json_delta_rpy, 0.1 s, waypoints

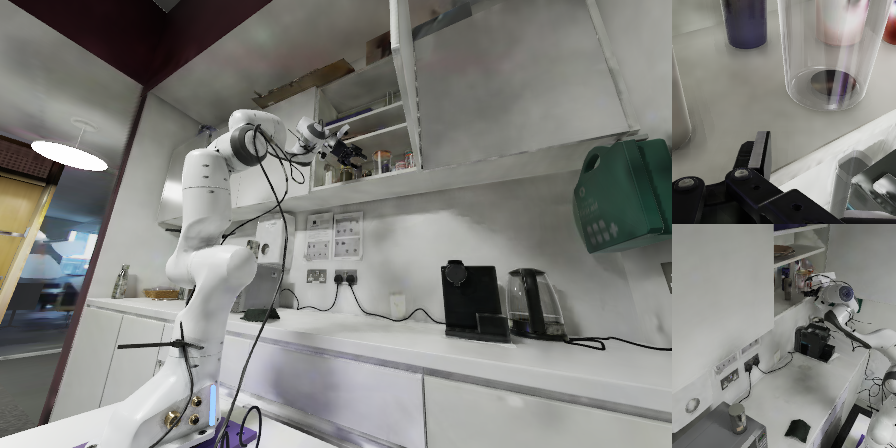R 570 -160 1128, 79 -53 -32, -56 -83 0, 88. Camera -363 -576 545, 83 49 26, 50 -87 4

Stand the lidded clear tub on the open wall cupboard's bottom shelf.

{"done": true}
